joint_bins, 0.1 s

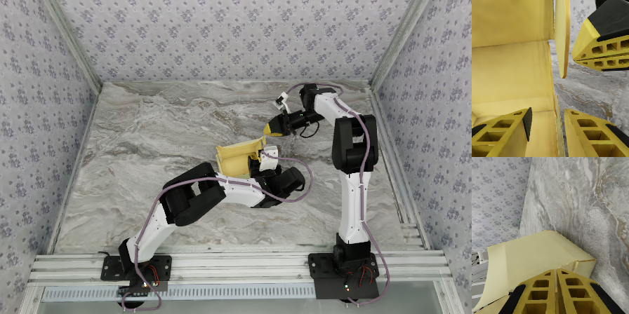R joints 7 133 105 -63 -66 -17, 422 -99 104, -11 90 -41, 33 -36 -87, 0. L joints -67 130 81 2 -71 -41, 344 -69 76, 95 20 -23, 18 -98 -7, 30. Camera -186 15 942, 52 -1 -86, -1 -100 0

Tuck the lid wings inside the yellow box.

128 128 128 128 128 128 0 129 129 128 129 128 129 86
